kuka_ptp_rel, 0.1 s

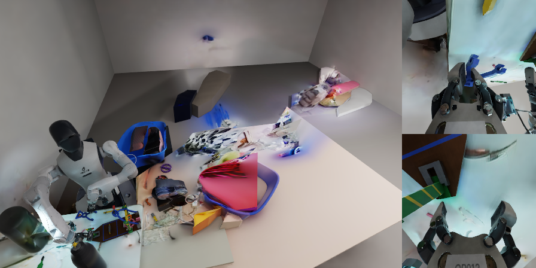R joints -157 81 102 -70 30 -37 20, 513 -157 72, 6 30 -95, 91 -42 -7, 109. L joints 20 -71 0 -108 -159 7 66, 281 -72 107, -2 -33 -94, 100 -6 0, 10. Camera 1532 217 1658, -66 42 -62, 53 85 0

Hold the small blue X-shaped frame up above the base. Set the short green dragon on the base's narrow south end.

R: PTP_REL {A1 0.04, A2 0.10, A3 -0.07, A4 0.06, A5 0.11, A6 -0.05, A7 0.02}
R: GRIP(110.4)
L: GRIP(0.0)
